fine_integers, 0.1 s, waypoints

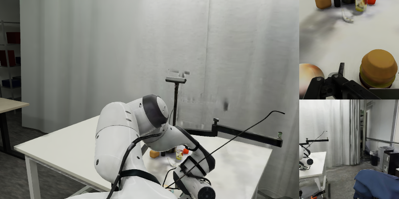R 736 -123 29, 88 21 -43, 23 -97 0, 88. Camera -395 -135 753, 95 18 -25, 18 -98 0
73559,-12289,2898,-25368,-2900,-16054,8824

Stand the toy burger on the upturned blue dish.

73938,-12860,2758,-25529,-2682,-16052,4371
